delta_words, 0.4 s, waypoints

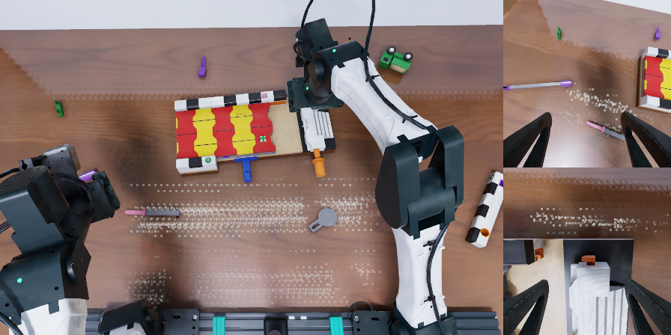R 119 726 439, -5 96 28, 99 2 11, 71. L -306 582 191, -25 68 69, 94 1 33, 68. Camera 794, -2 93 35, 100 2 0

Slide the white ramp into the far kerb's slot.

R right 2 down 19 near 1 tipnear 1 cw 1 tipright 1 open 1 L right 0 tipaway 0 close 1
